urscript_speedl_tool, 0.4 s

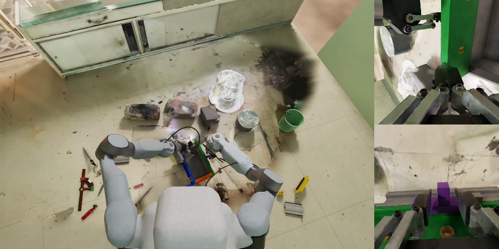R 174 1424 386, -7 100 -3, 42 0 -91, 34. L 91 1344 441, 66 68 31, -62 73 -29, 0. Camera 1509, 2 91 41, 100 -2 0

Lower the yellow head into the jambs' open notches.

speedl(in_tool([0.000, 0.001, -0.074, -0.01, 0.00, 0.00]), a=5) # right
rq_move(165) # right
speedl(in_tool([-0.002, -0.005, -0.003, 0.01, 0.00, 0.00]), a=5) # left
rq_move(255) # left
